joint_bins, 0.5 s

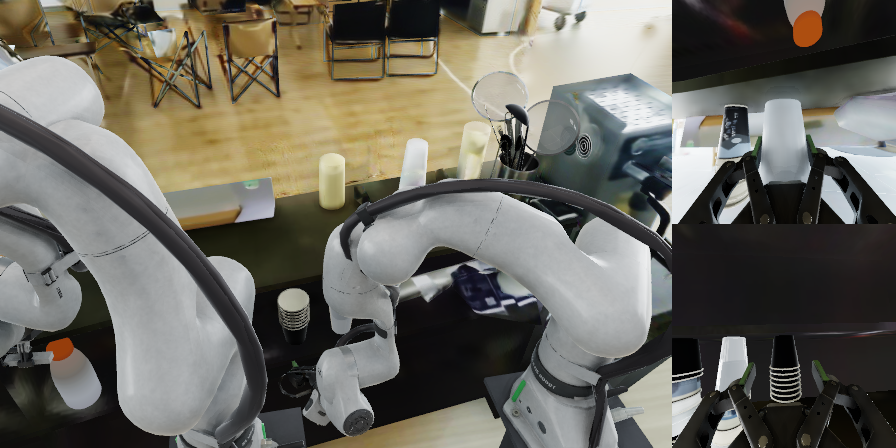R joints 55 78 7 -102 -133 114 -4, 378 107 62, 86 18 -47, -20 98 0, 90. L joints 68 17 -10 -143 -105 130 -21, 396 655 411, 87 -5 -49, 5 100 0, 69. Camera -462 205 1209, 76 -15 -63, -18 -98 1

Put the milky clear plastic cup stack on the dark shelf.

128 128 128 128 128 128 128 254 152 125 151 113 164 106 139 81
